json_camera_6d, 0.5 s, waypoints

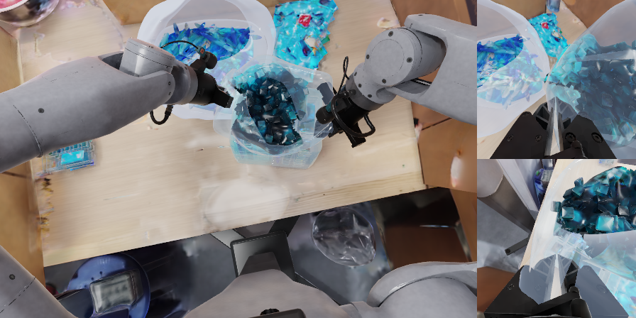R 177 -55 638, -30 39 87, -42 -87 25, 3. L -31 -148 685, 49 -6 87, 78 47 -40, 2. Camera 856, -9 -24 -97
{"right": {"position": [0.177, -0.055, 0.638], "rotation": [-0.858, 0.290, -0.425, -0.417, -0.875, 0.246], "gripper": 0.003}, "left": {"position": [-0.031, -0.148, 0.685], "rotation": [0.387, -0.878, -0.280, 0.784, 0.474, -0.402], "gripper": 0.002}}

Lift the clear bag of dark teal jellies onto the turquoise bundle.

{"right": {"position": [0.178, -0.052, 0.646], "rotation": [-0.860, 0.280, -0.426, -0.411, -0.875, 0.255], "gripper": 0.000}, "left": {"position": [-0.026, -0.151, 0.689], "rotation": [0.390, -0.871, -0.298, 0.775, 0.486, -0.405], "gripper": 0.000}}
